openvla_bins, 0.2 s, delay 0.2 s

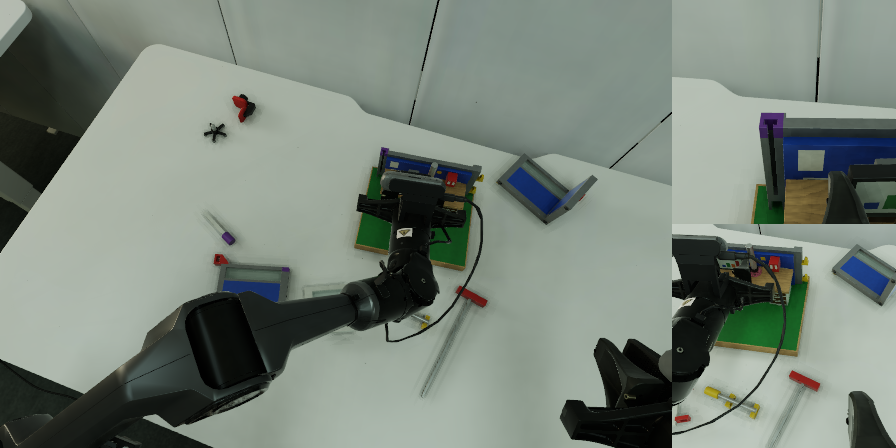R 255 117 383, 0 -44 90, 100 4 2, 20. L 126 -70 709, 16 -71 69, 99 16 -6, 43. Camera 733, 0 -40 -92

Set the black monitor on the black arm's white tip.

128 128 128 128 128 128 52 128 128 128 128 128 128 0
